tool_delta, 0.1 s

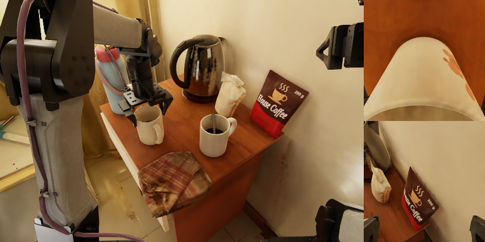R 301 195 385, -2 53 85, 100 1 2, 75. L -112 431 468, 1 100 -2, 85 1 53, 89. Camera 510, -2 69 72, 100 3 0

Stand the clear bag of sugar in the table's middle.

R504495503501498500499 L495500464497503499501
